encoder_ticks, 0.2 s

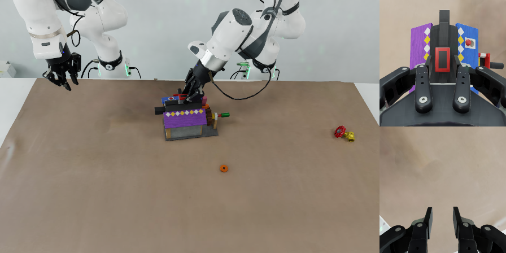R joints 24 -24 -21 -129 -10 108 -51, 441 -414 252, 0 -1 -100, 86 -51 1, 32. L joints -21 -4 -23 -128 -32 144 63, 433 -20 182, 10 -47 -88, -99 -15 -3, 38. Camera 1073 -34 853, -60 3 -80, 2 100 3
2316,1778,1804,579,1933,3271,1467,32,1806,2000,1783,596,1688,3689,2765,38

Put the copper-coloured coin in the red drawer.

2316,1778,1804,579,1933,3271,1467,31,1813,1962,1801,604,1694,3632,2769,38
